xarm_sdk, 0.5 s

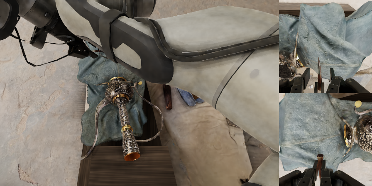R 541 -71 383, 0 21 -98, -100 0 0, 10. L 543 -26 375, 0 -50 -87, 100 1 0, 44. Camera 165 -211 872, 39 4 -92, 1 -100 -4
right.set_servo_cartesian([541.1, -71.0, 382.7, -179.9, 12.0, -90.2])
right.set_gripper_position(98)
left.set_servo_cartesian([543.5, -25.7, 375.4, -179.8, 30.0, 90.5])
left.set_gripper_position(424)

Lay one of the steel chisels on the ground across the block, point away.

right.set_servo_cartesian([541.7, -72.0, 382.9, -179.9, 12.0, -90.3])
right.set_gripper_position(3)
left.set_servo_cartesian([542.7, -25.5, 374.9, -179.8, 29.9, 90.4])
left.set_gripper_position(22)
